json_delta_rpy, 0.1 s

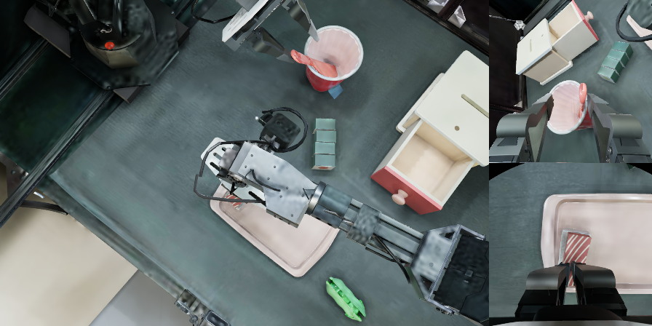R -94 106 52, 1 0 -100, -2 -100 0, 0. L 131 159 172, 15 -82 -55, -77 24 -58, 41. Camera -189 37 865, 16 11 -98, 61 -80 1

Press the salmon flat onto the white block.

{"right": {"position": {"x": -0.3, "y": 0.1, "z": -0.4}}, "left": {"position": {"x": -0.2, "y": -0.8, "z": -1.8}, "grip": 0.62}}
